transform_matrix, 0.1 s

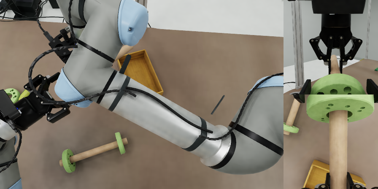R 540 103 309, 0 0 -100, 72 70 0, 27. L 464 181 331, 70 -72 0, -72 -70 0, 87. Camera 227 -29 834, 39 -2 -92, 4 -100 4
right matrix: -0.698 0.716 0.003 0.540 0.716 0.698 0.000 0.103 -0.002 0.002 -1.000 0.309; gripper: 0.027
left matrix: 0.007 -0.715 0.699 0.464 0.000 -0.699 -0.715 0.181 1.000 0.004 -0.005 0.331; gripper: 0.087

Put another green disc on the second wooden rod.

right matrix: -0.698 0.716 0.002 0.540 0.716 0.698 0.000 0.103 -0.001 0.001 -1.000 0.309; gripper: 0.008
left matrix: 0.006 -0.715 0.699 0.453 -0.001 -0.699 -0.715 0.198 1.000 0.004 -0.005 0.349; gripper: 0.088
